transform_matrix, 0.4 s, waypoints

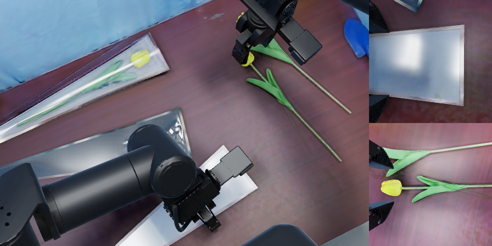R 473 -279 68, -3 0 -100, -26 97 0, 56. L 240 -36 -6, 1 -6 -100, -98 -22 0, 96. Camera 162 28 1090, 22 -10 -97, -43 -90 0
right matrix: -0.965 -0.260 -0.033 0.473 -0.260 0.966 -0.005 -0.279 0.033 0.004 -0.999 0.068; gripper: 0.056
left matrix: 0.220 -0.975 0.014 0.240 -0.973 -0.220 -0.064 -0.036 0.066 0.000 -0.998 -0.006; gripper: 0.096

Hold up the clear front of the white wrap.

right matrix: -0.965 -0.259 -0.033 0.473 -0.259 0.966 -0.002 -0.278 0.033 0.007 -0.999 0.067; gripper: 0.055
left matrix: 0.218 -0.976 0.021 0.242 -0.974 -0.219 -0.064 -0.035 0.067 -0.006 -0.998 -0.008; gripper: 0.088
